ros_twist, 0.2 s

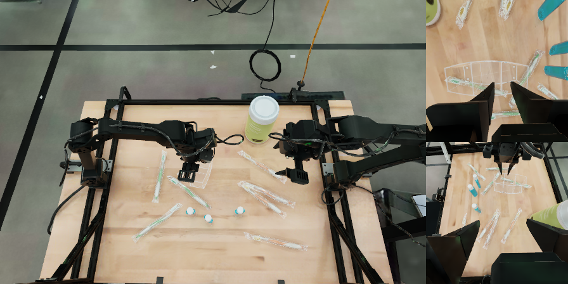R 3 -193 257, 1 57 -82, 100 -2 0, 80. L 40 72 114, -3 -18 -98, -99 17 -1, 27. Camera -294 -10 1035, 42 2 -91, 2 -100 -2

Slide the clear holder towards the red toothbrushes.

right_twist: {linear: {x: 0.000, y: 0.000, z: 0.000}, angular: {x: 0.00, y: 0.00, z: 0.00}}
right_gripper: {position: 0.080}
left_twist: {linear: {x: -0.002, y: -0.008, z: -0.126}, angular: {x: 0.00, y: 0.00, z: 0.00}}
left_gripper: {position: 0.026}
